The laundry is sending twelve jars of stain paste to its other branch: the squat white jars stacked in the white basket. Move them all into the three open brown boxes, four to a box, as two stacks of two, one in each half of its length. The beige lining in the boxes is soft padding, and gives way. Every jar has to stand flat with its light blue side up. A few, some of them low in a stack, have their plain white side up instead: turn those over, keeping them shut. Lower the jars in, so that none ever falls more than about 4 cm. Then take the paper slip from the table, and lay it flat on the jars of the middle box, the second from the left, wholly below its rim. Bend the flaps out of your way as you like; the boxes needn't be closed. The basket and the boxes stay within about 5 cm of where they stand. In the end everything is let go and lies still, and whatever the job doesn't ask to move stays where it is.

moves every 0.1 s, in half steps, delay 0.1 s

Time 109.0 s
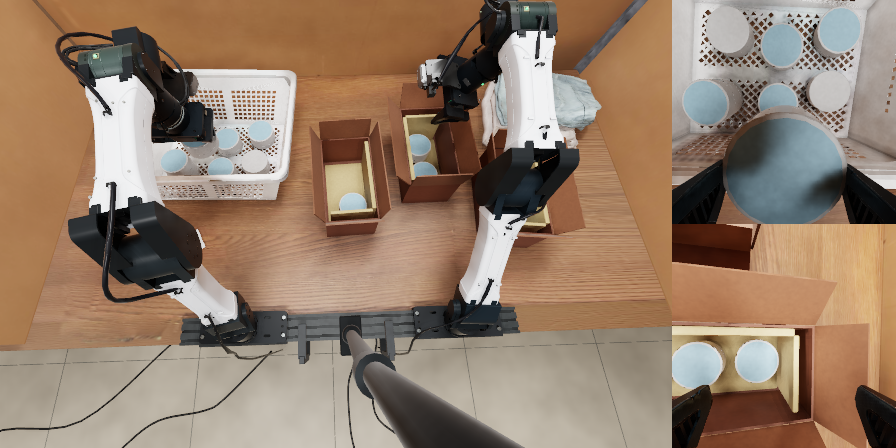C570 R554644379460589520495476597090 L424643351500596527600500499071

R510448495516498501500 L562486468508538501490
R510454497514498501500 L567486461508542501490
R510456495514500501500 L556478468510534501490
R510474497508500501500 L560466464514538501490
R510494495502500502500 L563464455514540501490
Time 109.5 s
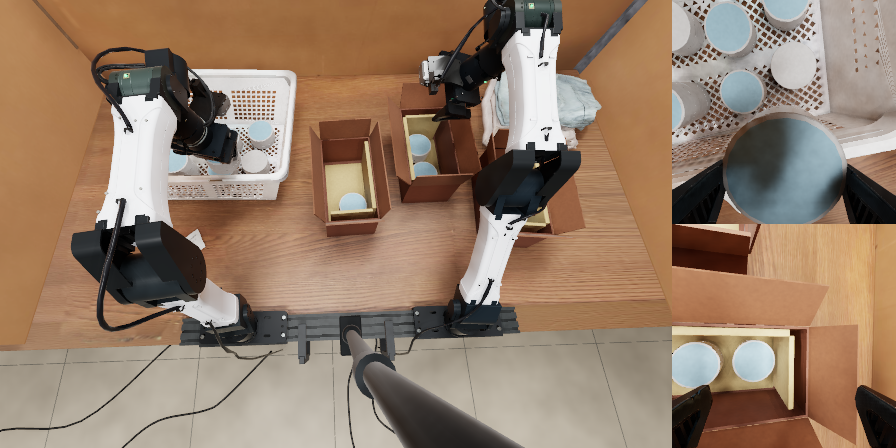C570 R554642379459589522494474596090 L435647344506597523597500477072

R510514493494500500500 L572462441514548499490
R510530493490500501500 L574458437516550499490
R510522497492500501500 L567456431516550499490
R510520497494500500500 L567458425516550499490
R510512499 L559472430516546499490
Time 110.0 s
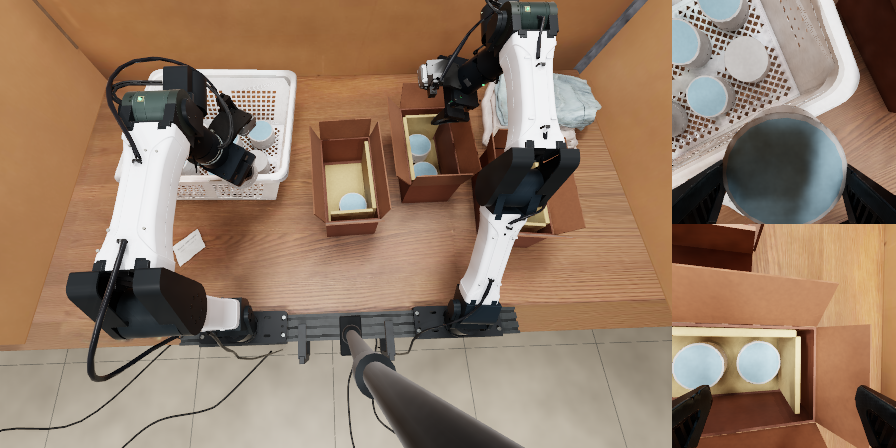C570 R554645378459589518494477597090 L448644332513596525586501449072

R510506499 L553488434514544499490
R510504499 L544516447512536499490
R510502501 L537538461512530497490
R510502499 L532552466510526497490
R510502501 L528556466508524497490
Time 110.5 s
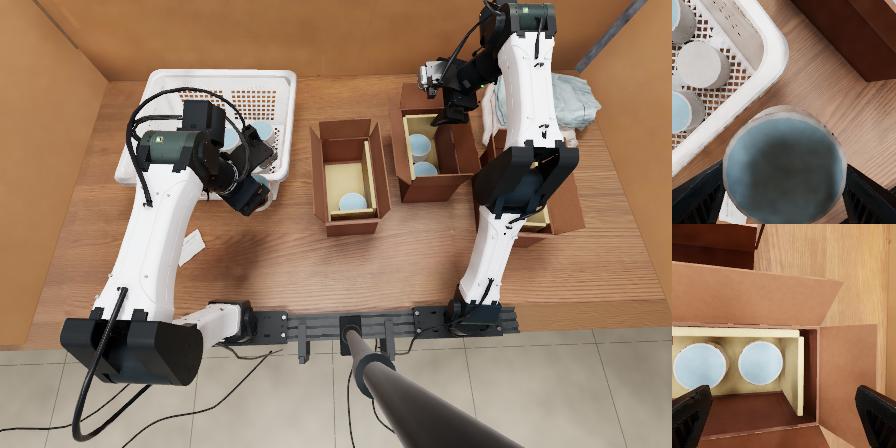C570 R554646378459590518494478597090 L455651323518595524574503433072

R510502501 L528556468506524498490
R510502501 L526554472506522498490
R510502501 L526556474504522496490
R510502501 L524558474504520496490
R510502501 L524558472502520496490
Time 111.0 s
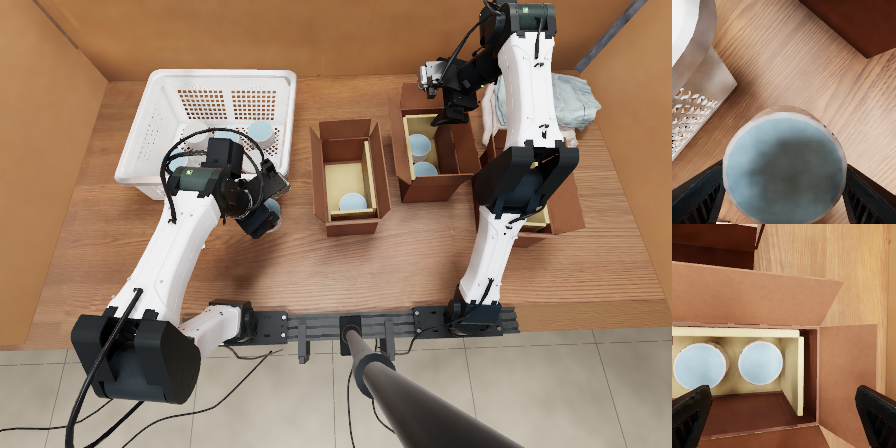C570 R554646378459590518494478597090 L458668318520596520566502425072

R510502501 L524552472502518496490
R510502501 L521528480504514496490
R506502502 L519520487504514496490
L517518491506512496490
L517520491504512496490
